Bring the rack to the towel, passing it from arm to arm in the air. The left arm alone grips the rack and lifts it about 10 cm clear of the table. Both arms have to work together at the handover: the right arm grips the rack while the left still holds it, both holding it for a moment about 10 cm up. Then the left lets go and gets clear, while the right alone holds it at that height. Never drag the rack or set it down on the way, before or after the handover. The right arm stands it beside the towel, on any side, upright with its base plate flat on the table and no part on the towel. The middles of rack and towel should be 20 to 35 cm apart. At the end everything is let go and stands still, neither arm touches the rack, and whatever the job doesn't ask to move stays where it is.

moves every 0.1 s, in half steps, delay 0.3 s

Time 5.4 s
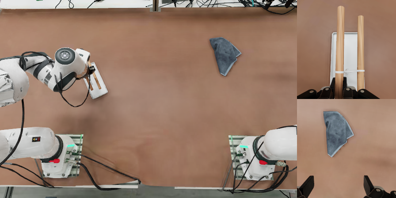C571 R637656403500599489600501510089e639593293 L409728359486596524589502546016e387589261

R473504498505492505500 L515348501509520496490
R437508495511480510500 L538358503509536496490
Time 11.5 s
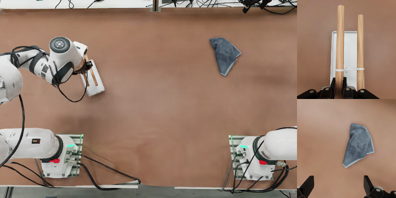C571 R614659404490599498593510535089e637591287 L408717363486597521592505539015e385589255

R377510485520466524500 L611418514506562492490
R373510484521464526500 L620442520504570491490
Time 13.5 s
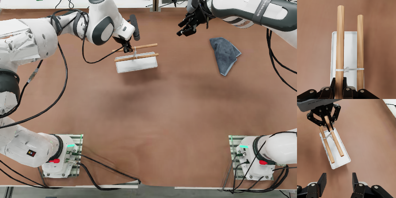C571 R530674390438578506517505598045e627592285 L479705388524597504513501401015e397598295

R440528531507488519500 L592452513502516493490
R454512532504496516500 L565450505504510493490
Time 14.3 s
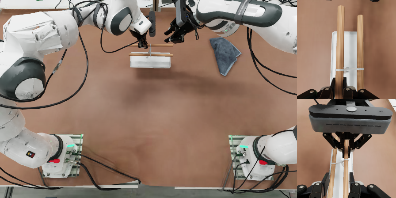C571 R520684390431573501501499600040e624596294 L495706393527596498500498400015e404607306

R483500516498502507500 L518464487
R490502511 L505478488
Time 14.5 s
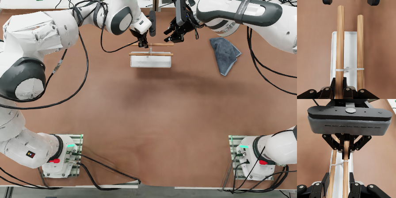C571 R519683391430572502501499600040e623596295 L496704393527596499499499400015e404607306

R497502505 L496490493
L493498496
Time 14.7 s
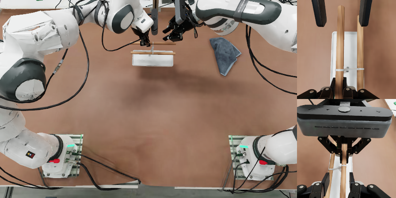C571 R517683392429570501502500600040e623597296 L499700393528596499497500400015e405606305

R503496497 L493504496
R505496497 L495504495
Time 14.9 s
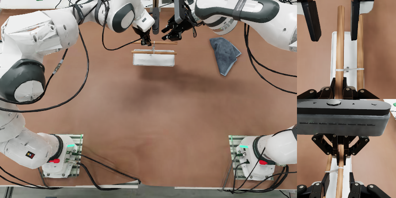C571 R516683393428569501502500600040e623597298 L499699392528596500496501400015e405606304

R507496496 L495504495
R507496496 L497504495
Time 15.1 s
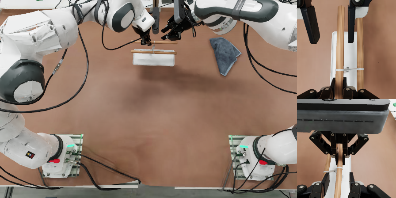C571 R516683393428569501502500600040e623598298 L499698392528596500496501400015e404606304

R507498496 L497502497
R505498495
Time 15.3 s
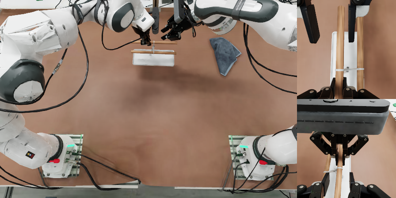C571 R516683393428569501502500600040e623598298 L499699392529596499496500400015e404606304

R504498493
R504498493
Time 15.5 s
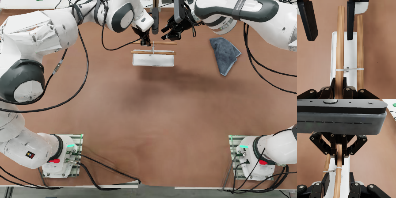C571 R516683393428569501502500600040e623598298 L499699392529596499497499400015e404606304

R504498493
R505498495
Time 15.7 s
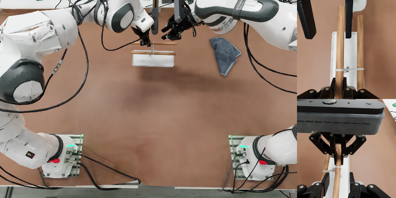C571 R516683393428569501502500600040e623598298 L498699391529596498497499400015e404606304

R505500495
R505502495
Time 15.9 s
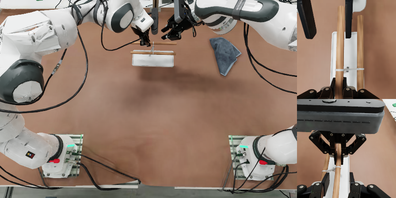C571 R516683393428569501502500600040e623598298 L498699391529596499497500400015e404605304

R505502495
R503502497
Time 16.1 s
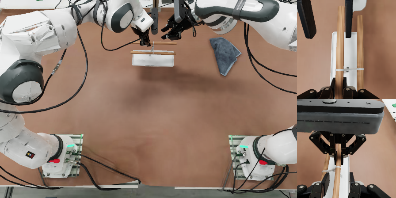C571 R516682393428569502502500600040e623597298 L498699392529596499497500400015e404605304

hold
hold
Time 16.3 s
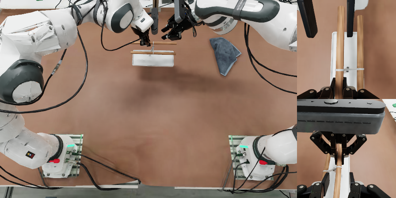C571 R516683393428569501502500600040e623597297 L498699392529596499497500400015e404605304

hold
hold
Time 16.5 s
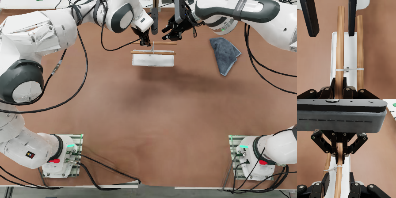C571 R517683393428570501502500600040e623597297 L498699392529596499497500400015e404605304

R496510499
R491518498
R485536496
R474552496
R467564498
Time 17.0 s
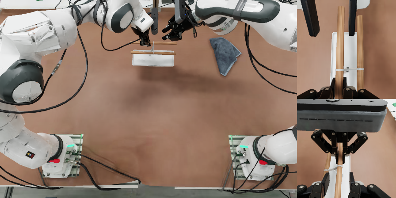C571 R517683392428570501502500600040e623597297 L498699392529596499497500400015e404605304

R459572502502500500500
R457572508
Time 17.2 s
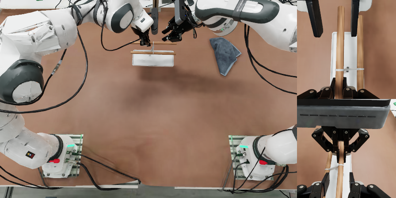C571 R517685391428570501502501600040e623597297 L498699392529596499497500400015e404605304

R456568513
R460552514
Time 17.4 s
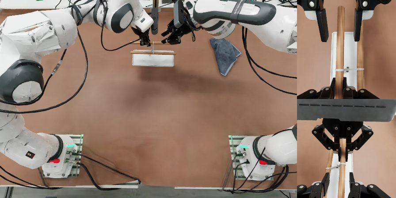C571 R515689390429570501502501600040e622598298 L498699392529596499497500400015e404605304

R465538517
R469522518
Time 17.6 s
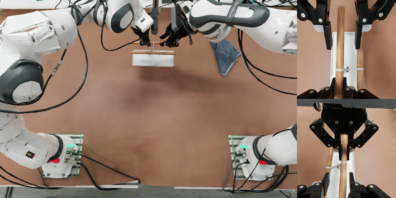C571 R514694389429571501502501600040e621599300 L498699392529596499497500400015e404605304

R472512519
R472508519503500503496
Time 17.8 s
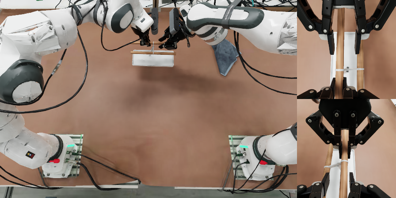C571 R513697389430571501502501600040e620600302 L498699392529596499497500400015e404605304

R472508519
R475510516500500502493
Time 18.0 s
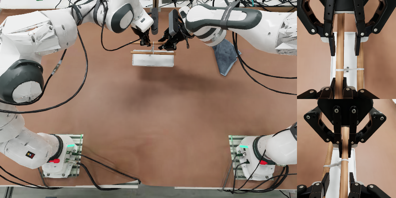C571 R513698389430571501502501600040e620601302 L498699392529596499497500400015e404605304

R482510513
R490508509500500500494
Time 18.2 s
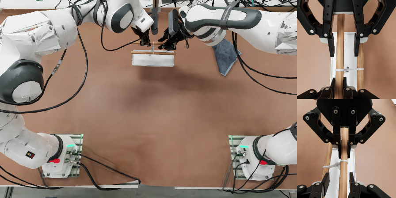C571 R512698390429571502502500600036e620601303 L498699392529596499497500400015e404605304

R499504504
R504498501502500500491
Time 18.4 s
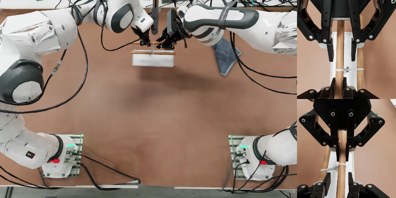C571 R509699391429570502502500600033e619602304 L498699392529596499497500400015e404605304

R505496497501500498494
R505496497500500498471
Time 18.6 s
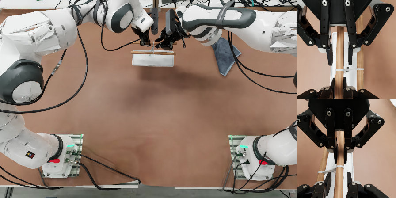C571 R508700392428570502503500600030e618603305 L498699392529596499497500400015e404605304

R505496495500500498477
R507498494500500498478
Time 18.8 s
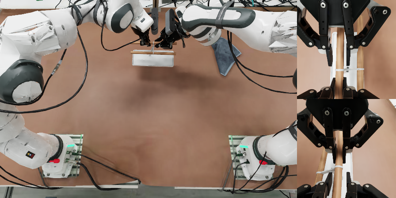C571 R508700392428570502503500600024e618604306 L498699392529596499497500400015e404605304

R507498496500500498484
R507498496500500498484
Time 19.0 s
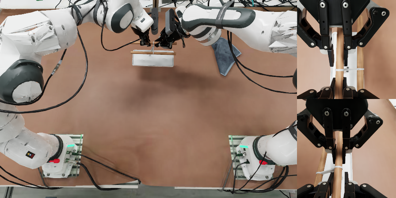C571 R508699392428570502502500600016e618604306 L498699392529596499497500400016e404605304

R507498496500500498484
R507498496
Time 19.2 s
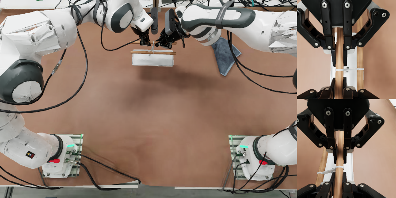C571 R508699392428570502502500600016e618603305 L498699392529596499497500400015e404605304

R507498496
R507498496
R507498496
R507498496
R505498497
R504498499
L496502501
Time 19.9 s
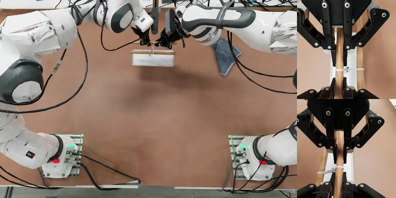C571 R509699392428570502503500600016e618603305 L499699392529596499497500400015e404605304

L496502501
L496504501
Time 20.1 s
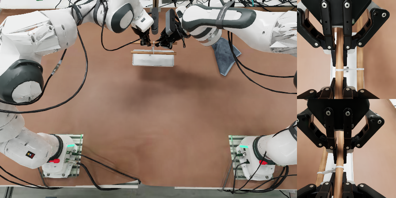C571 R509699391429570502503500600016e618603305 L499699392529596499496500400015e404605304

L497504503
L497502503500500502524
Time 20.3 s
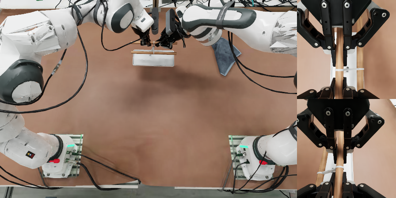C571 R509699391429570502503500600016e618603305 L499699392530596499496500400015e404605304

L495502503500500502524
L494502501500500502524
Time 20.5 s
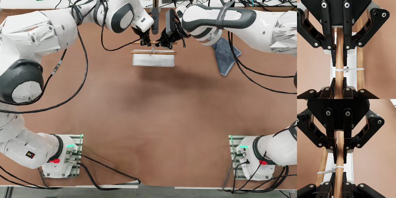C571 R509699391429570502503500600016e618603305 L499699391530596499496500400015e404605304

L496502501500500502515
R491496496 L492484502
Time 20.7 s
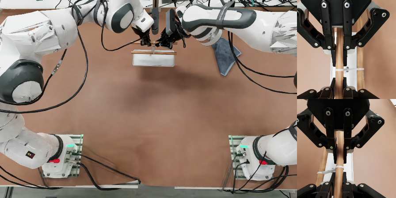C571 R510699392429571502502500600016e619603305 L499699392530596499497500400025e404605304

R490494494 L490468500
R491494496 L473430500
